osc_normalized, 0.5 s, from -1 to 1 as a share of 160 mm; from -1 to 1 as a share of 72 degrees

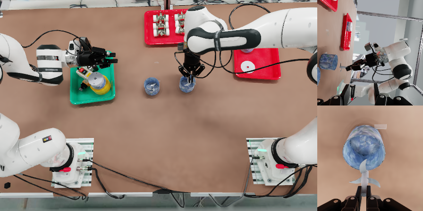R 369 -113 144, -45 -2 -89, 6 -100 0, 11. L 454 267 238, -1 -100 0, 13 0 99, 43. Camera -62 34 1051, 31 2 -95, -2 -100 -3

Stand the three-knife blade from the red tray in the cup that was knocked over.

[-0.001, -0.001, -0.002, -0.001, 0.002, -0.002, 1.00, 0.000, 0.000, 0.000, 0.000, 0.000, 0.000, 0.05]
